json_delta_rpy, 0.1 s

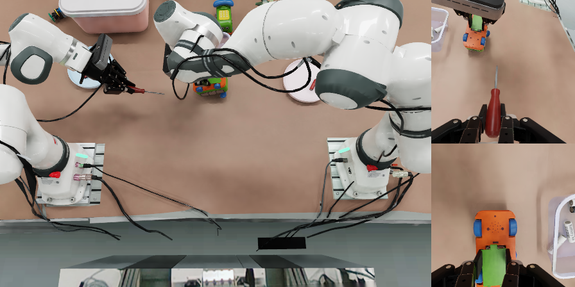R 282 13 91, -2 -27 -96, 100 -7 0, 35. L 228 277 141, -17 -64 -75, -97 -1 23, 23. Camera -242 -14 1030, 28 0 -96, -2 -100 -1

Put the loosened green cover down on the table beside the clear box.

{"right": {"position": {"x": 0.2, "y": 1.3, "z": 4.6}, "grip": 0.00}, "left": {"grip": 0.00}}
